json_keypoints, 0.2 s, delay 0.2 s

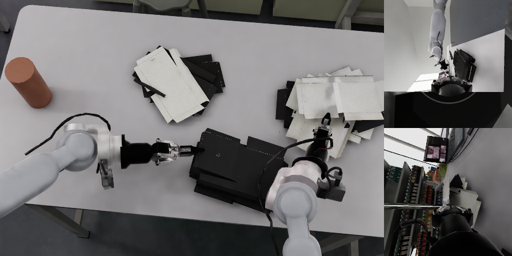R 624 -332 78, 90 -27 -34, -37 -9 -92, 1. L 480 -30 105, 22 -97 -12, 3 13 -99, 1. Camera 141 -54 1117, 36 5 -93, 14 -99 0
{"right": {"points": [515.4, -299.8, 118.9, 627.6, -330.7, 87.9, 619.7, -332.5, 68.4]}, "left": {"points": [453.0, 85.8, 120.1, 480.2, -28.8, 94.8, 479.6, -31.6, 115.7]}}

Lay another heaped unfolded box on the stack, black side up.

{"right": {"points": [505.9, -312.0, 149.2, 621.7, -328.3, 120.5, 614.7, -334.9, 103.0]}, "left": {"points": [452.1, 86.0, 77.7, 479.5, -26.5, 37.5, 478.5, -33.4, 87.0]}}
